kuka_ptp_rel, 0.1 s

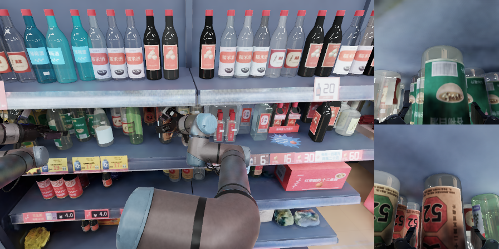R joints 67 -115 130 -159 -43 -28, 498 -157 84, 80 46 -39, -50 87 0, 79. L joints 95 -98 119 -170 -131 23, 532 304 87, 70 -60 -38, 66 75 1, 83. Camera -360 -105 538, 87 -17 -46, -19 -98 0

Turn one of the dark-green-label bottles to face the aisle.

R: PTP_REL {A1 -0.11, A2 0.00, A3 -0.04, A4 0.23, A5 0.24, A6 -0.24}
R: GRIP(79.0)
L: GRIP(83.9)
